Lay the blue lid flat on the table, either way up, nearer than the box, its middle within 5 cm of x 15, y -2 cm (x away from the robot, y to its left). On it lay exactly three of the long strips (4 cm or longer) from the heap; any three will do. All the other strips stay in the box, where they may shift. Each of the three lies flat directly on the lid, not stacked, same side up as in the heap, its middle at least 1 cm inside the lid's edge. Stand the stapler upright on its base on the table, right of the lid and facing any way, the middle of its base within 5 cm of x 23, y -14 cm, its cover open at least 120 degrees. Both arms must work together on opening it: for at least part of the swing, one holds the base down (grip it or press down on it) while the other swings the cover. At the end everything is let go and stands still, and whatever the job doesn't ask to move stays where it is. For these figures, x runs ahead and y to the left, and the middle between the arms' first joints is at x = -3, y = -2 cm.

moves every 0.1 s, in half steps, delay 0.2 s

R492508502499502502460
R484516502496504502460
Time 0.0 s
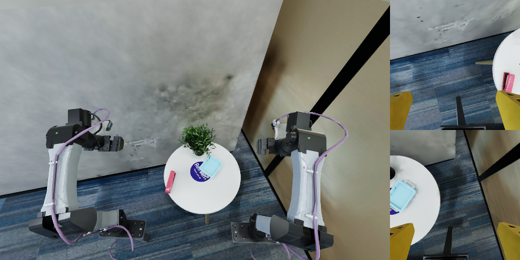C550 R584649343504588547600499493093 L406650352503589546600498498093

R466538504494512506460
R449548507493516507472
R462536506497518505481
R467530506499522504495
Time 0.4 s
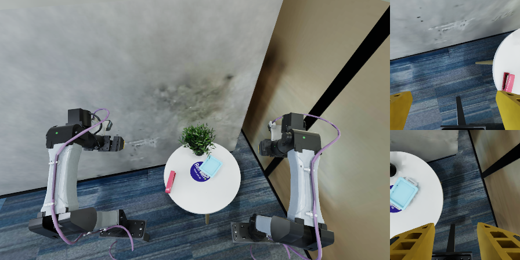C550 R580654343502591542600501493038 L406650352503589546600498498093

R466532508501526503500
R451546508497528505500
R464530507499524504500
R467530509499526504500
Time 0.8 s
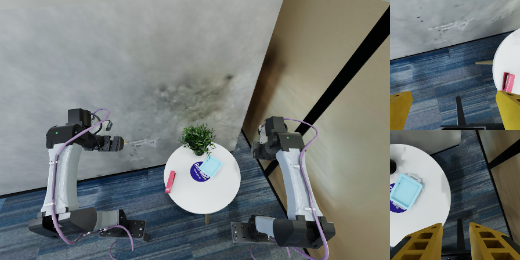C550 R572662343502593536599503487027 L406650352503589546600498498093

R465538513499528504500
R451556512494528506500
R461546512494522506500
R464548514494526506500
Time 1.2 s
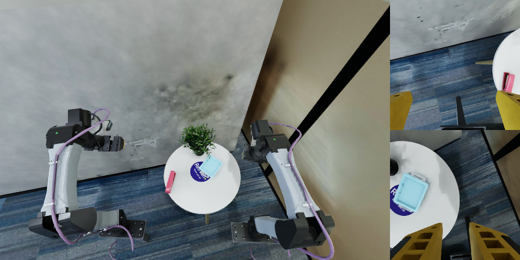C550 R564669344502595532597506478027 L406650352503589546600498498093

R459550514494526506500
R446562512491526506500
R459550511492522504500
R462550513492524504500
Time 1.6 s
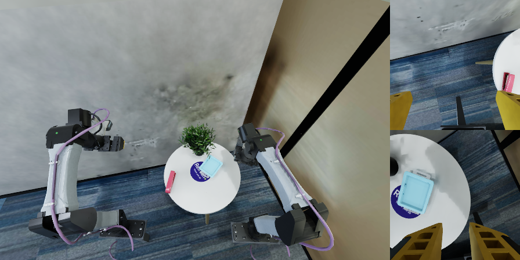C550 R556677344500596527595508469027 L406650352503589546600498498093

R458550512492526504500
R446562512491526506500
R457554507491522503500
R457552507491524506500
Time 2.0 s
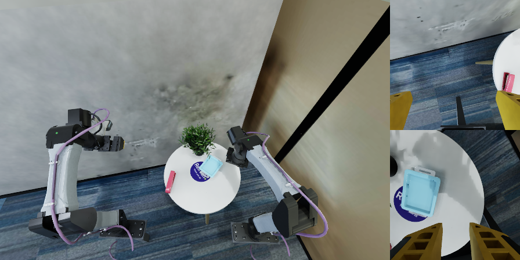C550 R548685346499598522591509461027 L406650352503589546600498498093

R453552509490524508500
R445562506489524509500
R453556502488520507500
R457548500490518508500
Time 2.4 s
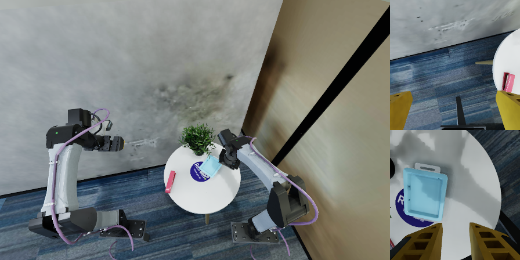C550 R541694348499598517587510452027 L406650352503589546600498498093

R461538500491516506500
R464538500491514506500
R469536496489512505500
R475530495491512506500
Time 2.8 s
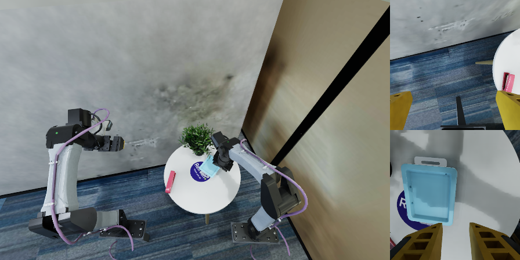C550 R534701349497599514583510445027 L406650352503589546600498498093

R482522495492508504500
R485520494492506502500
R487522491492506502500
R484524492490506500500
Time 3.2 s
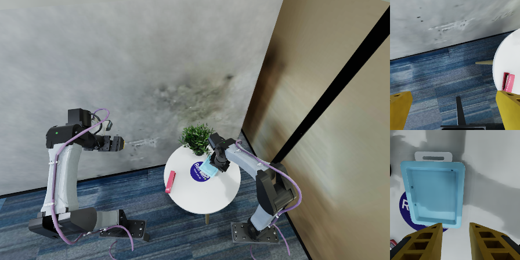C550 R531704349495599512580511441027 L406650352503589546600498498093

R484522492492506502500
R484522492492504502500
R488516492493504500500
R492512490493502500500
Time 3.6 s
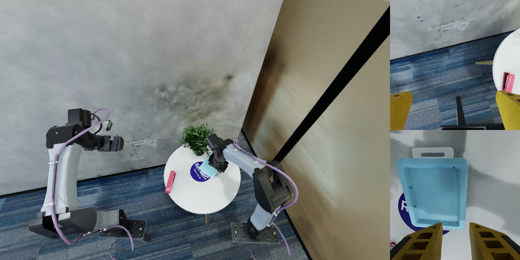C550 R529707349494599511578511439027 L406650352503589546600498498093

R495510489494502498500
R497508491494500498500
R498508489494500498500
R500508490494500498500
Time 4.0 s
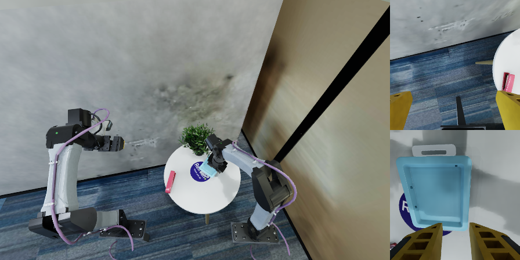C550 R528707350494599511578512438027 L406650352503589546600498498093

R498506492494500498500
R499504494
R499502494
R501498496
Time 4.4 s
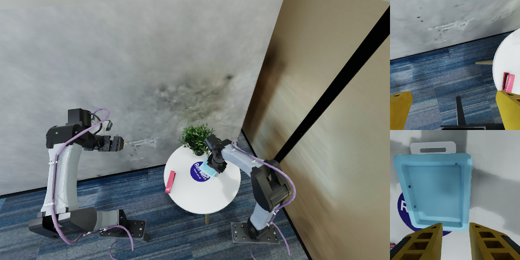C550 R528708349494599509578511438027 L406650352503589546600498498093

R501496498
R501496498
R501496498
R501496498
hold
R502496501
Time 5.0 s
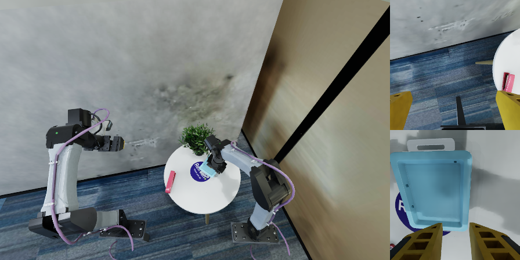C550 R528709349494599508578510438027 L406650352503589546600498498093

R501496503
R498496503
R499496504
hold
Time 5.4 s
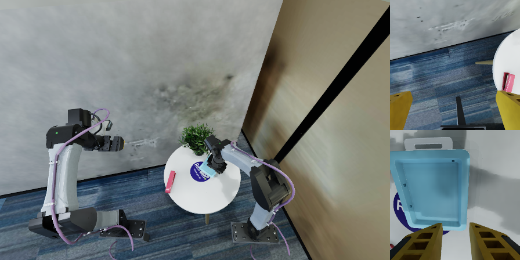C550 R528708348494600508578509438027 L406650352503589546600498498093

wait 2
R503510495497500498500
R506518492492500494500
R507528490490500493500
R507530490488500492500
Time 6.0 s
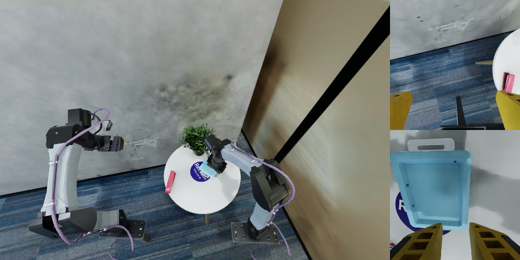C550 R528708349494600508578509438027 L406650352503589546600498498093

R506528492492500494500
R506518494493500496500
R504518493495500497500
R504520493493500496500
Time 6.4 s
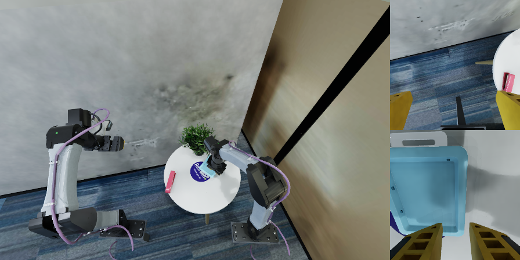C550 R528712348497600503578504437027 L406650352503589546600498498093

R506524492492500494500
R506524492492500494500
R504516493495500497500
R505508496
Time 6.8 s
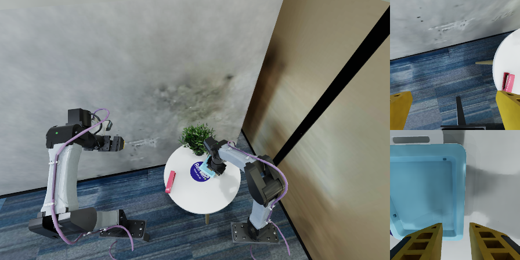C550 R529714347498600501578502437027 L406650352503589546600498498093

R504506498
R504506498
R504506498
R502506497
R504506498
R502506497
R502504497
R502502497
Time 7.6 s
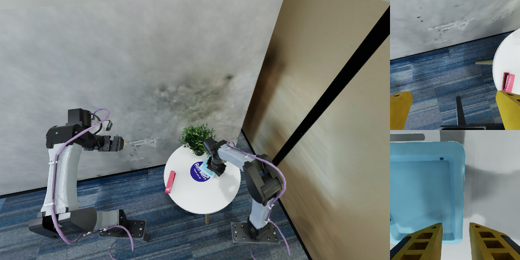C550 R529715347499600500578501437027 L406650352503589546600498498093

R504502498
R502502497
R502502497
R502502497
R502502497
R502502497
R502502497
R502502497
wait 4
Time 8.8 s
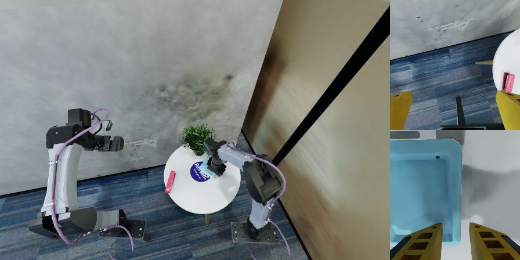C550 R529716346500600499578500437027 L406650352503589546600498498093

R501498503500500500480
R501500503500500500480
R499498502500500500491
hold
hold
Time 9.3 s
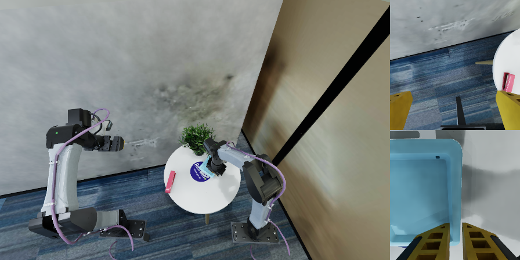C550 R529716346500600499578500437010 L406650352503589546600498498093

hold
R499486504505500503500
R497472508509500504500
R494458508514500507500
R492444512518500510500
R495446511518500510500
R496458509514500507500
R498472506509500504500
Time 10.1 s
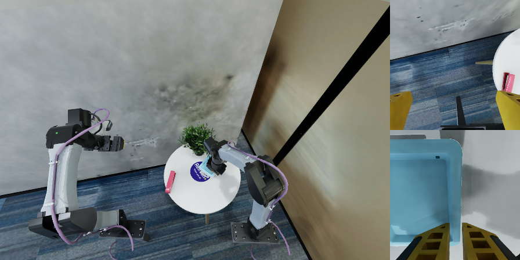C550 R529713347498600502578503437010 L406650352503589546600498498093

R498480503507500504500
R499480504507500504500
R499480504507500504500
R498482503505500503500
R496486502
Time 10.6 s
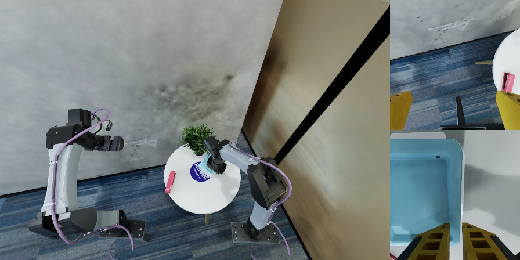C550 R528711347496600505578506437010 L406650352503589546600498498093

R497494501
hold
hold
R491498492502494501500
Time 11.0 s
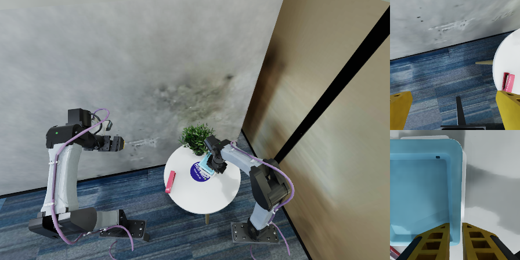C550 R528709348495600506578508438010 L406650352503589546600498498093

R482498483502488501500
R464500464504474501500
R450504445504460501500
R440506435504452501500
R435506439508450503500
R451504462507464504500
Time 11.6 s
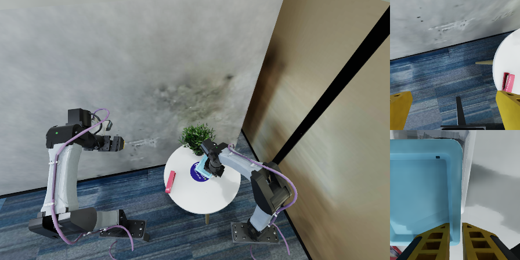C550 R523708341495600506585508448010 L406650352503589546600498498093

R450506464507462504500
R445506460508460506500
R455506467507466504500
R446504459508462506500
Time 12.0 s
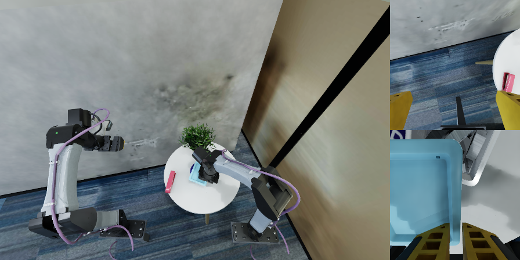C550 R515708332493600506594509467010 L406650352503589546600498498093

R443504456508460506500
R453506466508466506500
R454514464507464504500
R461522469505466503500
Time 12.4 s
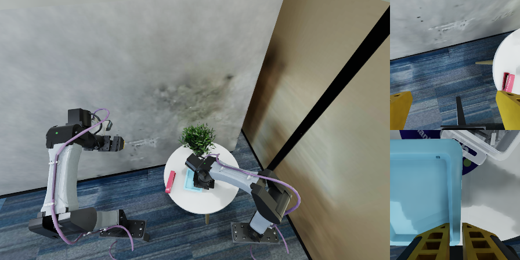C550 R508708324491599506599509486010 L406650352503589546600498498093

R469520479503474502500
R477532484499482497500
R487544494496490492500
R493552496493494488500
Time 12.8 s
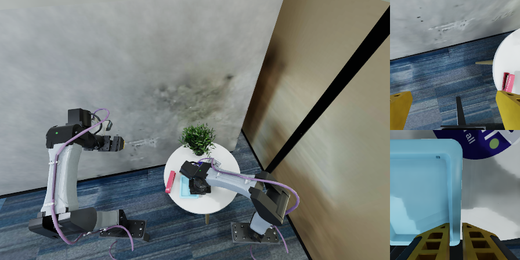C550 R504709318490599506600510501010 L406650352503589546600498498093

R494556494492496487500
R493546496494496491500
R491538499497496493500
R490538500497496493500
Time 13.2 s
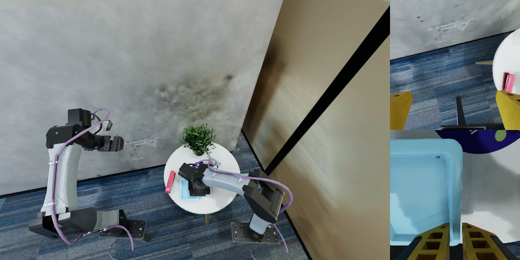C550 R504714317495600502600505503010 L406650352503589546600498498093

R491540499496496492500
R493542500496498492500
R492538502497498493500
R489530502
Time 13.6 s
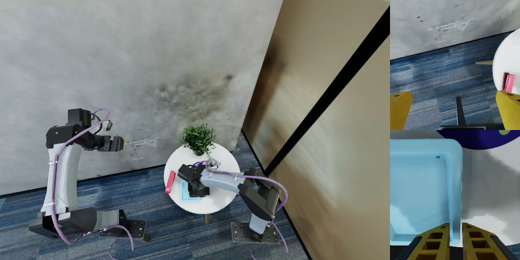C550 R505717317498600500600502503010 L406650352503589546600498498093

R488524504
R488520504
R488520504
R488520504
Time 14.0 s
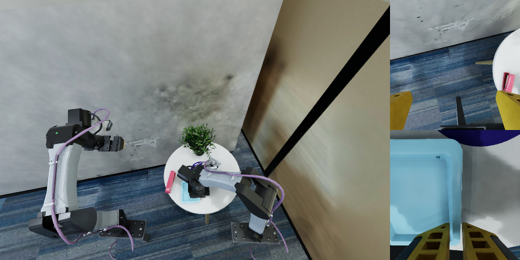C550 R505718316500600499600500503010 L406650352503589546600498498093

R488520504
R489516505
R491508506
R493500507
R495500504
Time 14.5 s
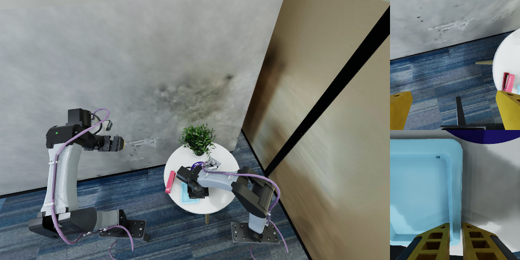C550 R504721316501600498600499504010 L406650352503589546600498498093

R498498503
hold
hold
hold
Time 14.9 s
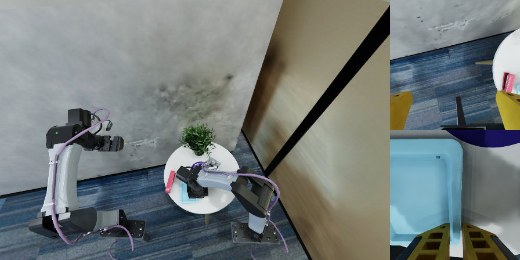C550 R503721317500600499600500504010 L406650352503589546600498498093

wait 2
R501500498498500499540
R501500498498500499540
R503500499498500499526
R504502498
R504502498
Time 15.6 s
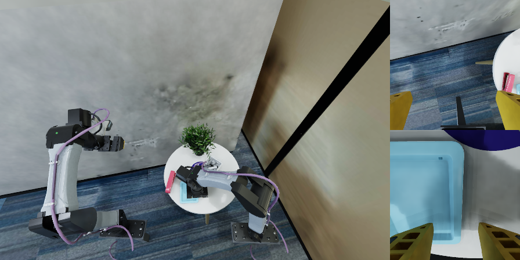C550 R503721317500600500600500504049 L406650352503589546600498498093

R504502498
R504502498
R504500498
R501490498501500503500
R499478502503500507500
R492450504509500516500
R486424507515500525500
R459408518524504526500
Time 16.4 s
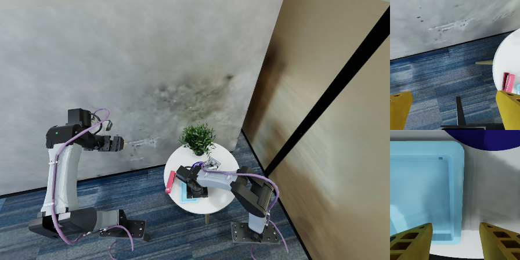C550 R503721317500600500600500504050 L406650352503589546600498498093

R440408527530510523500
R422438534530516509500
R418462536530522499500
R422488537528526490500
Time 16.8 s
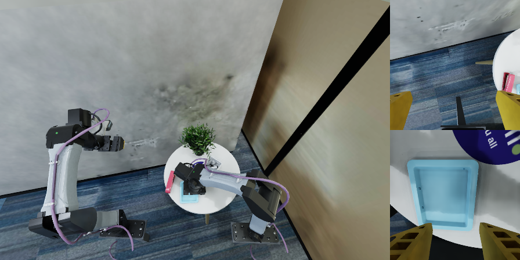C550 R496710320489599510599510505050 L406650352503589546600498498093

R431504538526530486500
R439500536527530485500
R444492537525528488500
R461490529521524490500
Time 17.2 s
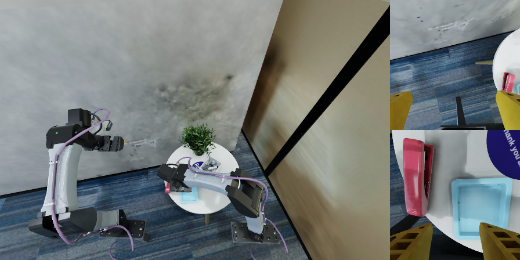C550 R481708325493597524600507498050 L406650352503589546600498498093

R474494524518522491500
R484496520517520490500
R483498518514518490500
R488498514513514492500
